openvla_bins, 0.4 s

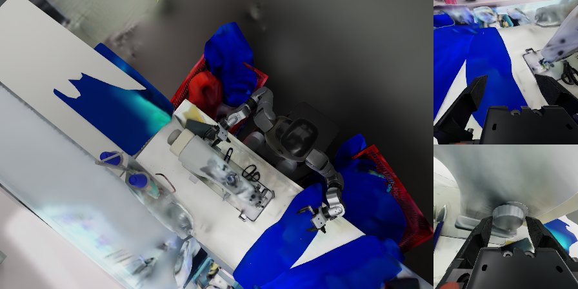R -41 -14 1360, -71 67 22, -69 -60 -40, 55. L 394 353 1243, -70 48 52, -51 -85 9, 82. Camera 1451, 0 -17 -98

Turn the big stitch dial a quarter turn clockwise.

126 126 127 93 173 121 114 128 128 128 128 128 128 255
